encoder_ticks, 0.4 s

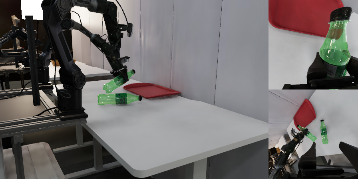R joints 21 69 -62 11 57 52, 273 -170 301, 39 37 -85, -46 -72 -52, 76. L joints -31 119 -78 0 25 -40, 419 54 105, 39 -24 -89, 10 -95 29, 58. Camera -284 -1280 379, 49 84 -22, 86 -50 0
2281,2831,1342,2170,2697,2638,76,1690,3400,1164,2052,2335,1593,58

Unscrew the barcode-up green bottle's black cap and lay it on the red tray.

2299,3036,1145,2242,2695,2856,76,1699,3333,1329,2047,1997,1907,18
